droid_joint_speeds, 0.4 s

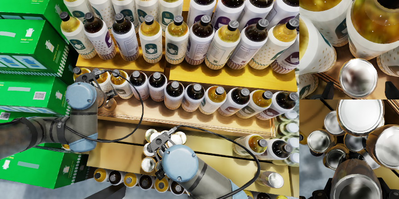R joints -29 -100 -143 -28 91 16, 281 -64 246, 0 0 -100, 71 -71 0, 64. L joints -84 -116 -134 -4 98 -23, 504 265 236, 29 18 -94, 50 -86 0, 76. Camera 288 -30 950, 31 12 -94, 14 -99 -8

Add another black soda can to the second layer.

[-0.02, -0.16, 0.00, 0.16, 0.00, -0.02, 0.73, 0.02, -0.22, 0.05, 0.17, -0.01, 0.02, 0.13]
